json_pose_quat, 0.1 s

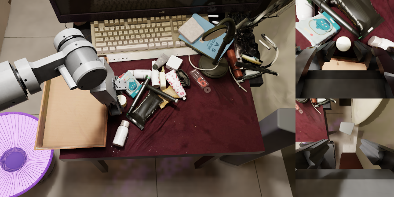R 398 -484 273, 1 -2 -100, 1 -100 2, 74. L 500 111 30, 7 -20 -98, -100 -8 -5, 46. Camera 193 61 756, 40 -5 -92, -5 -100 4
{"right": {"position": [0.398, -0.484, 0.273], "rotation": [0.009, 1.000, 0.004, 0.005], "gripper": 0.074}, "left": {"position": [0.500, 0.111, 0.030], "rotation": [0.051, 0.731, -0.675, 0.092], "gripper": 0.046}}

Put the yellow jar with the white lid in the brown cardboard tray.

{"left": {"position": [0.503, 0.109, 0.029], "rotation": [0.053, 0.711, -0.699, 0.053], "gripper": 0.047}}
